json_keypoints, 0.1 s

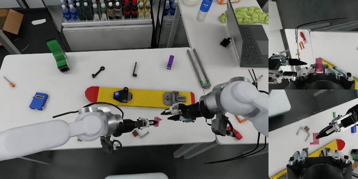R 408 -98 207, 15 60 -79, 27 74 61, 40. L 391 -52 178, 23 -80 -55, 13 58 -80, 18. Camera 168 37 896, 47 -1 -88, -3 -100 0
{"right": {"points": [389.7, -169.7, 301.2, 399.9, -120.5, 188.2, 416.3, -76.0, 225.0]}, "left": {"points": [362.8, 44.5, 243.4, 393.3, -40.9, 162.7, 388.5, -62.9, 192.9]}}

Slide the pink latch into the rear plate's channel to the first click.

{"right": {"points": [388.0, -169.1, 300.9, 398.0, -119.8, 187.9, 414.4, -75.2, 224.8]}, "left": {"points": [388.8, 50.7, 239.8, 412.8, -42.2, 167.0, 412.0, -54.9, 186.5]}}
